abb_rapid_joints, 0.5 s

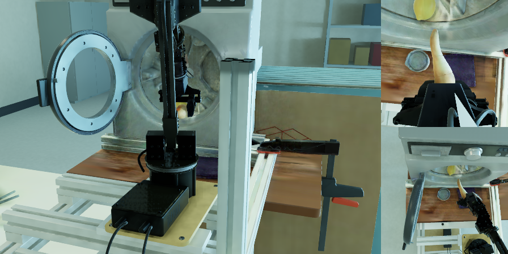R joints 18 -22 47 -7 47 14, 221 64 158, 34 1 -94, 13 -99 4, 31. Camera -623 -256 392, 90 32 -29, 33 -94 0
MoveAbsJ [18.4,-22.2,47.1,-7.3,46.7,14.4], vmax, fine, tool0;
g_MoveTo 31.5;

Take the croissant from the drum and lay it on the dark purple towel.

MoveAbsJ [17.5,-28.1,51.5,-3.8,47.2,9.8], vmax, fine, tool0;
g_MoveTo 0.0;
